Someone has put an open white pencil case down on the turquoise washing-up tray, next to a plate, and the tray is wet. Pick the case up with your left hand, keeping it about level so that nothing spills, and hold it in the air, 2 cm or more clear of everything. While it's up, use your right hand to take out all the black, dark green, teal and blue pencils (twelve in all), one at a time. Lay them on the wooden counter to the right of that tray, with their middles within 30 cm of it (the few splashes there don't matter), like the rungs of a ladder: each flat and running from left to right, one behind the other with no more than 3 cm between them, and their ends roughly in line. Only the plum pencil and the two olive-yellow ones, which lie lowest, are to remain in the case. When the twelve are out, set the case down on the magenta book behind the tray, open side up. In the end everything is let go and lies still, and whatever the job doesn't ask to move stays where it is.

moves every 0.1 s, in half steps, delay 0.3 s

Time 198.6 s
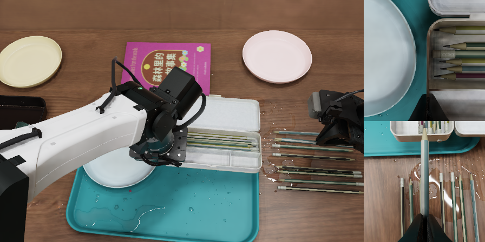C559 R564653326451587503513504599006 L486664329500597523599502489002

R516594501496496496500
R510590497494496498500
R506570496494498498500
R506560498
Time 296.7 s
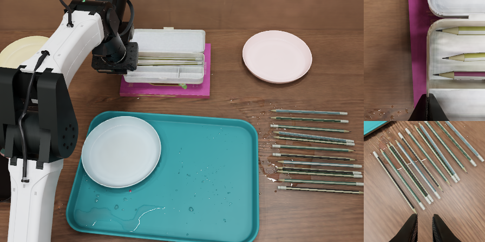C559 R595645316457582537567501575015 L459671391503596527600499492002

L500496506
L502494506
L502498504
hold
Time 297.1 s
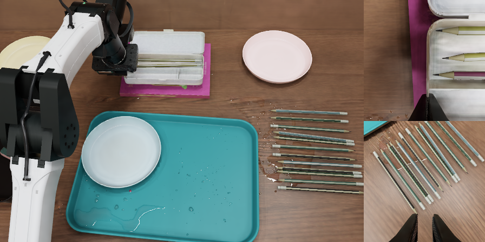C559 R595645316457582537567501575015 L459673391504596526600498493002

hold
hold
hold
hold
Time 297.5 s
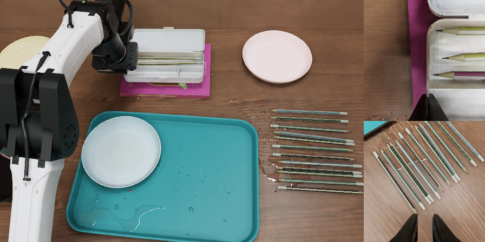C559 R595645316457582537567501575015 L459673392505596527600497492002

hold
L500506500
L500512500
L500516498
L499520492
L497524488492500501500
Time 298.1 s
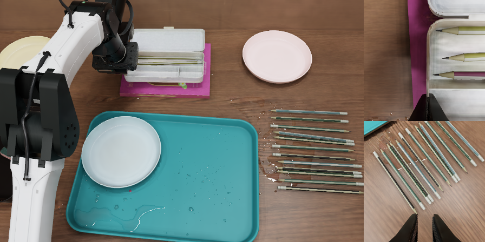C559 R595645316457582537567501575015 L459673392505596528600497492002

L497528486492500501500
L497528486492500501500
L497524488494500500500
L499522488494500500500
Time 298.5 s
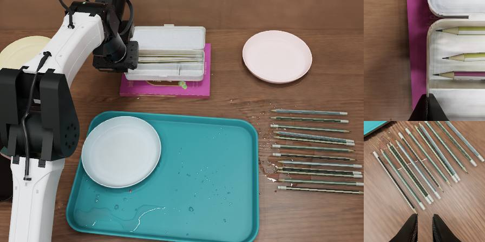C559 R595645316457582537567501575015 L459673394505595530600497492002

L497526486492500501500
L497530484490500501500
L497530486492500501500
L497526488492500501500
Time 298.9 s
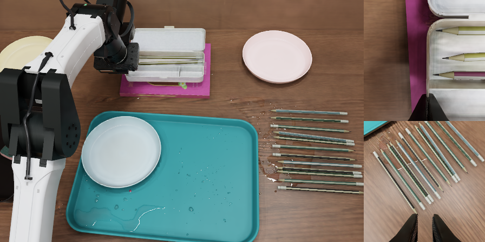C559 R595645316457582537567501575015 L459674394505596529600497492002

L497524488494498502500
L497526488494498502500
L500500500500500500500
L500500500
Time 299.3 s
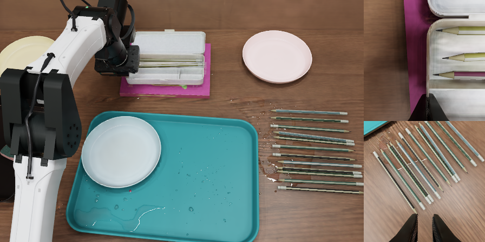C559 R595645316457582537567501575015 L459676393505596528600497492002

hold
hold
L500502496
L500502494
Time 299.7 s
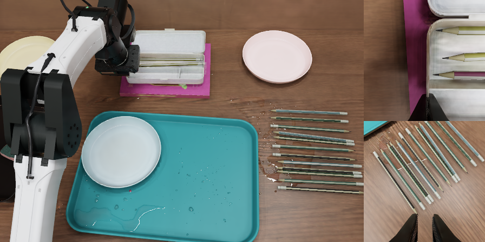C559 R595645316457582537567501575015 L459676394505596529600497492002

L500502496
L500500496
hold
hold
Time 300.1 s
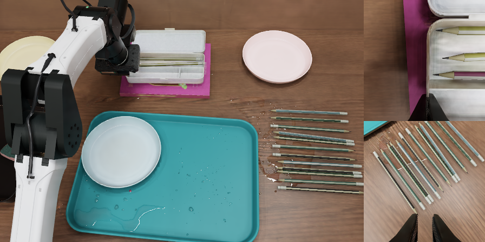C559 R595645316457582537567501575015 L459677394505596528600497492002

hold
L500504500
L500506500
L500506500
L500506498
L500506498
L500506498
L500506498
L500506498
L500506498
L500508496
L500506496
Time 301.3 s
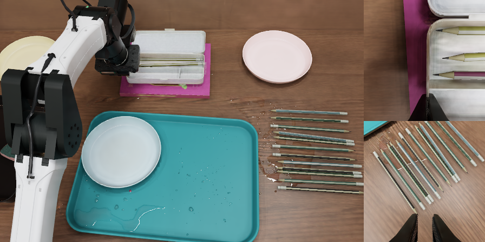C559 R595645316457582537567501575015 L459676394505596528600497492002

L500506496
L500506496
L500506496
L500506496
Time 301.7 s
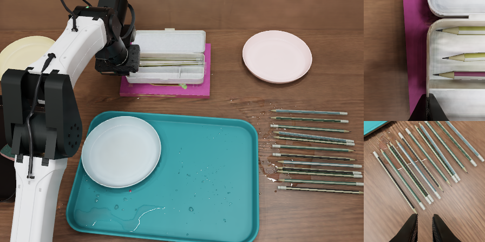C559 R595645316457582537567501575015 L459677394505596529600497492002

L498506496498500500512
L500506496498500500512
L500500498500500500508
L498496502
L498496502
L498494500
L498484504502500500500
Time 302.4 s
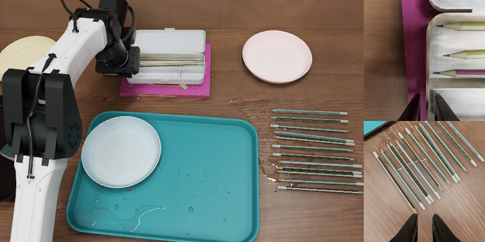C559 R595645316457582537567501575015 L460678393505596528600497492013

L498472506506500500500
L501454510510500499500
L501436512512500499500
L501408516518500497500
L501380520524500496500
L493368492520500497500
L487372465514500499500
L482390443508500499500
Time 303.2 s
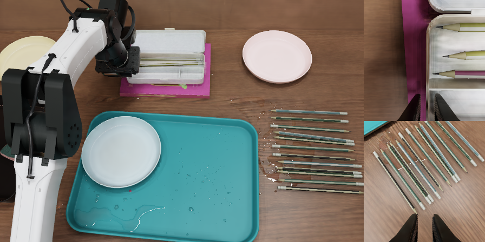C559 R595645316457582537567501575015 L460676394506596529600496492013

L483420463508500499500
L479432459506500500500
L472438448502500500500
L469434440
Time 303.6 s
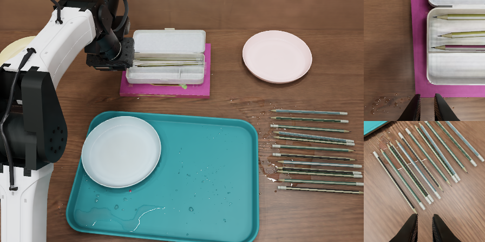C559 R595645316457582537567501575015 L459664388506595531600496492013

L475430460506500500500
L480434467508500499500
L482446467
L481454463504502500500
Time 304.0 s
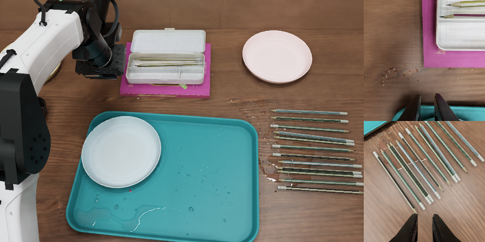C559 R595645316457582537567501575015 L454660378505596528600496493013

L482452471
L486450479506502500500
L489454481
L491458483
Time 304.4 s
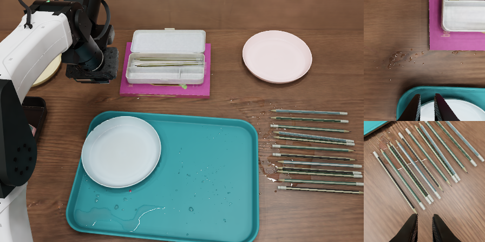C559 R595645316457582537567501575015 L452656372505596527600496493013

L489460483
L489458485506500500500
L489456485
L491460489506500500500
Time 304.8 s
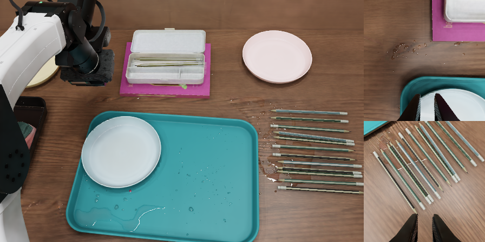C559 R595645316457582537567501575015 L450655369505597526600496493013

L493462492506502500500
L494466496506502500500
L496466498508502499500
L496464498508500499500
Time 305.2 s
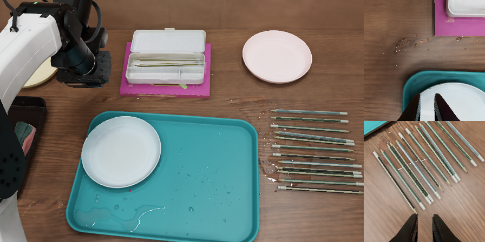C559 R595645316457582537567501575015 L449654367505597525600496493013

L496466498508500499500
L496468500506500500500
L498482500
L500494502
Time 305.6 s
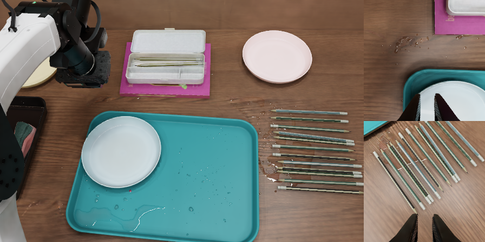C559 R595645316457582537567501575015 L449652367505596526600496493013

L500496504
L500496504
L500496504
L500496504
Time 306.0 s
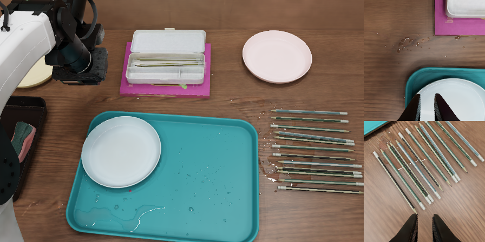C559 R595645316457582537567501575015 L449650366505596527600496493013

L500496504
L500496504
L500496504
L500498504
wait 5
